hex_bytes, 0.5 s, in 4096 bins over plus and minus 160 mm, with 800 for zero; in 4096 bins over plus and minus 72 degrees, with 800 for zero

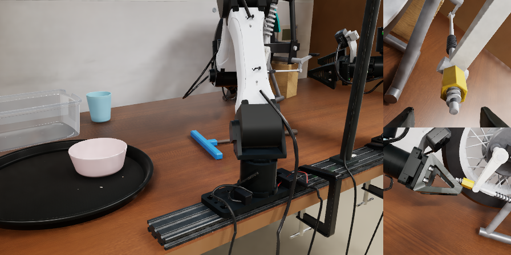R 348 153 987, -83 8 55, 52 -21 82, 95. L 204 205 1107, 69 16 71, 66 -55 -51, 47. Camera 329, 0 31 95, 100 1 0

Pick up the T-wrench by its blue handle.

80080080080080080000072D83F4F78EC76E8A77F7
